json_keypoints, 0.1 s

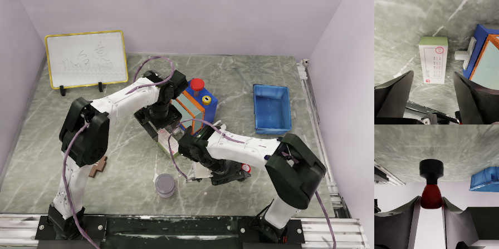R 171 -221 96, 10 -51 -86, 99 14 4, 35. L 316 41 77, 12 11 -99, 67 -74 0, 71. Camera -175 -14 938, 52 -3 -86, 1 -100 4
{"right": {"points": [158.8, -160.0, 198.3, 144.0, -224.8, 94.6, 198.4, -217.0, 96.6]}, "left": {"points": [301.4, 27.6, 195.0, 346.8, 7.5, 76.6, 285.6, 75.1, 76.8]}}

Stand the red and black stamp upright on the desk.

{"right": {"points": [157.5, -161.8, 197.5, 145.8, -229.3, 96.8, 186.8, -223.4, 96.6]}, "left": {"points": [301.5, 27.5, 195.0, 346.7, 7.6, 76.6, 285.8, 74.9, 76.8]}}
